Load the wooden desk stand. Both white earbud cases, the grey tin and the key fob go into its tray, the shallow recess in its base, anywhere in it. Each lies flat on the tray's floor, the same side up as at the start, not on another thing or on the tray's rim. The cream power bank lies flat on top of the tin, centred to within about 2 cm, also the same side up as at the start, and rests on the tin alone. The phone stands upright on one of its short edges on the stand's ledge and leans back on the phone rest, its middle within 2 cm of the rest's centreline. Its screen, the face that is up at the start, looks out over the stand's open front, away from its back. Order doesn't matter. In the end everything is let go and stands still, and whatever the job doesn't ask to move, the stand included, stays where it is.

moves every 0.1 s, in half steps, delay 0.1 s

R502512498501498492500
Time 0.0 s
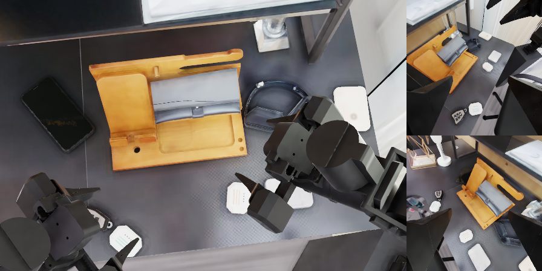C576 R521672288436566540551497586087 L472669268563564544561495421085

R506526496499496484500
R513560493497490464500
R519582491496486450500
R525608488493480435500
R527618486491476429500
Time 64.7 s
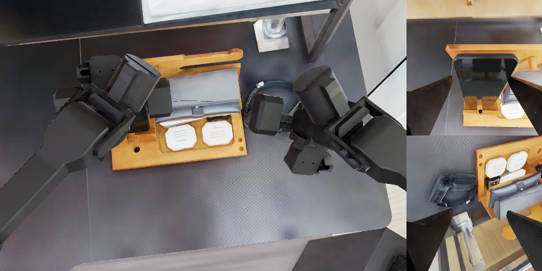C576 R537705317464582544408460499083 L461703325496580560599498510086

L500438446496500496500
L476438420
L451448404
L445462408498502500500
L450466420
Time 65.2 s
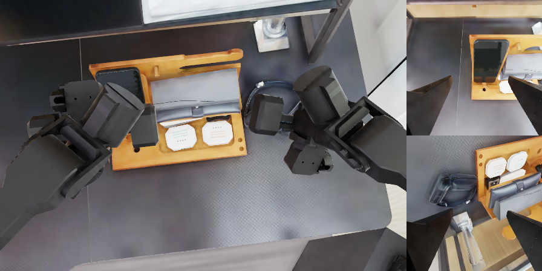C576 R537705317464582544408460499083 L456689308497581559599496510086

L466478445
L479486464
L491494485
L496500496
hold
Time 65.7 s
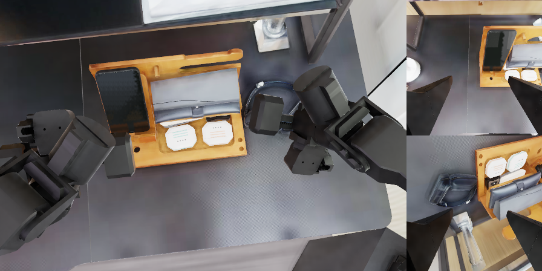C576 R537705317464582544408460499083 L450685297498581559600496509086

hold
hold
hold
hold
hold
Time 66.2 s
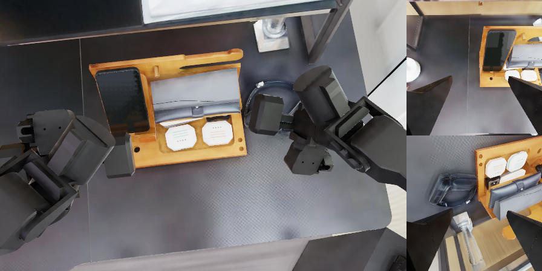C576 R537705317464582544408460499083 L450685297498581559600496509086

hold
hold
hold
hold
hold
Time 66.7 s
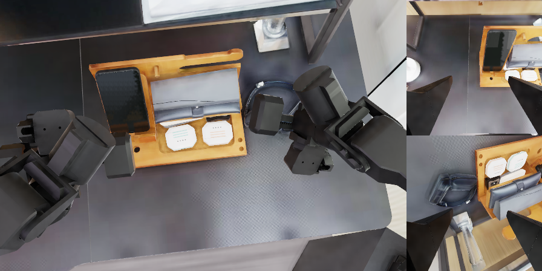C576 R537705317464582544408460499083 L449685297498581559600496509086

hold
hold
hold
hold
hold
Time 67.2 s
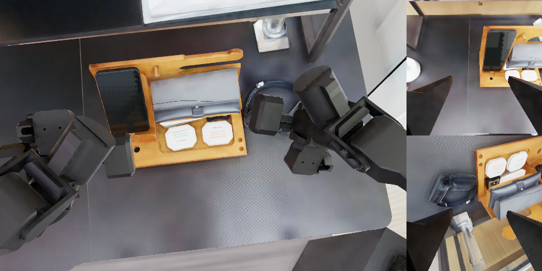C576 R537705317464582544408460499083 L449685297498581559600496509086

done
